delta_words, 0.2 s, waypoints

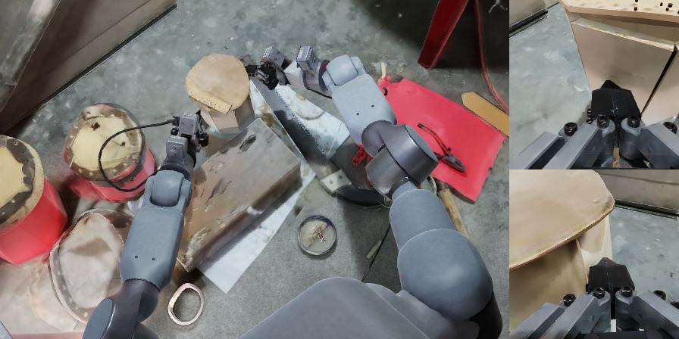R -36 1277 716, -84 45 31, 34 -1 94, 0. L -141 1281 596, 15 48 86, 99 0 -17, 0. Camera 1452, 0 95 33, 100 0 0

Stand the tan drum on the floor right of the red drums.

R left 4 down 5 near 7 tipnear 1 ccw 1 L right 4 up 1 away 1 tipaway 0
